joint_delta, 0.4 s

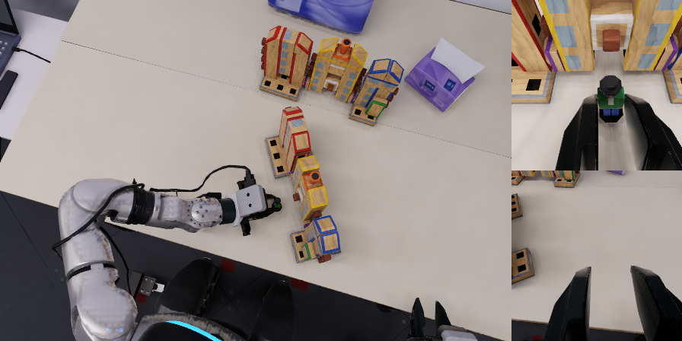R joints 27 -44 -49 -31 47 45 36, 236 -302 143, 87 24 -43, 25 -97 -2, 30. L joints -64 57 -97 -13 -72 -6 15, 306 19 51, 56 -66 -50, -78 -63 -3, 19. Camera 137 -22 857, 26 12 -96, 43 -90 0

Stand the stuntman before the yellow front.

R500500500500500500500501 L521484487512543487533481
